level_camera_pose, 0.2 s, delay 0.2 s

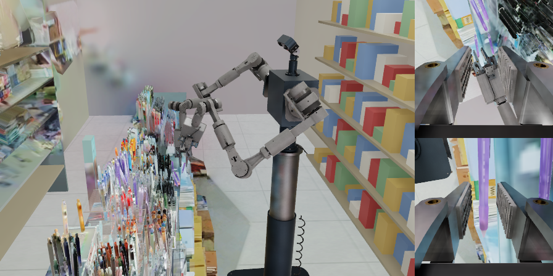R -131 889 2022, 0 100 0, -100 0 7, 25. L -98 679 1752, -23 75 62, -92 -37 10, 26. Camera 912, 0 34 94, 100 0 0
R467722755500600500400500507025 L475670688477575562408463510026

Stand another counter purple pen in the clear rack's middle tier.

R467723755500600501400500507026 L475670688477575562408463510027
